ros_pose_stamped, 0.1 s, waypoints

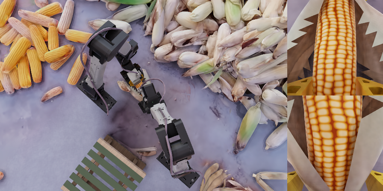R 154 46 35, 5 19 -98, 96 -29 -1, 67. L 190 171 31, -19 -71 -67, -97 25 1, 41. Camera 78 4 1186, 7 8 -99, 66 -75 -1
right_pose: {position: {x: 0.1541, y: 0.0457, z: 0.0349}, orientation: {x: -0.801, y: -0.591, z: -0.076, w: 0.064}}
right_gripper: {position: 0.0674}
left_pose: {position: {x: 0.1903, y: 0.1708, z: 0.0306}, orientation: {x: 0.564, y: -0.720, z: 0.243, w: 0.322}}
left_gripper: {position: 0.0413}

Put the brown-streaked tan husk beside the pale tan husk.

right_pose: {position: {x: 0.1541, y: 0.0457, z: 0.0349}, orientation: {x: -0.798, y: -0.594, z: -0.081, w: 0.060}}
right_gripper: {position: 0.0268}
left_pose: {position: {x: 0.1907, y: 0.1707, z: 0.0306}, orientation: {x: 0.562, y: -0.722, z: 0.243, w: 0.323}}
left_gripper: {position: 0.0317}
